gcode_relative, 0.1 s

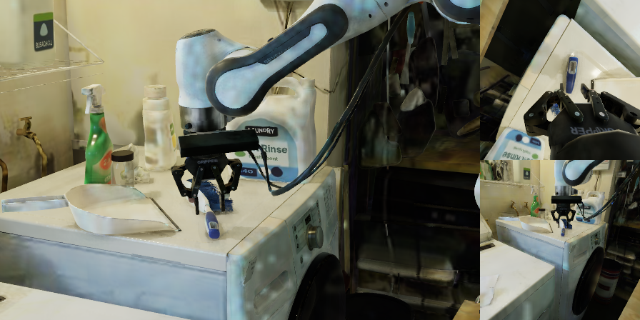R 553 126 45, 1 -11 -99, 71 70 -7, 47. Camera -143 1082 444, 53 -81 -25, -84 -55 0

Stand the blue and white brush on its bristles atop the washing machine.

G91 G1 X0.2 Y-0.1 Z-3.5 A0.0 B0.0 C0.0 S48.0
